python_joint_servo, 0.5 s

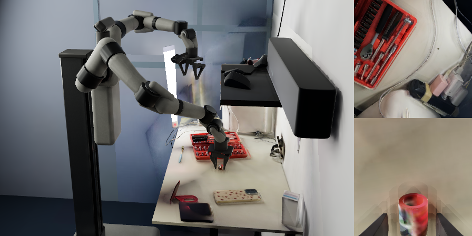R joints -52 26 -66 -72 -1 42 -55, 508 -137 16, 1 7 -100, 98 -18 0, 33. L joints -84 75 -64 -122 5 -7 -89, 355 175 339, -3 1 -100, -70 71 2, 89. Camera 489 -1752 825, -10 93 -34, 99 10 0
right.servo_j([-0.911, 0.445, -1.148, -1.254, -0.014, 0.732, -0.969])
right.gripper.move(0.033)
left.servo_j([-1.463, 1.302, -1.110, -2.135, 0.082, -0.124, -1.558])
left.gripper.move(0.089)

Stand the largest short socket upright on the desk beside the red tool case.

right.servo_j([-0.987, 0.125, -1.320, -0.955, -0.234, 0.946, -1.155])
right.gripper.move(0.034)
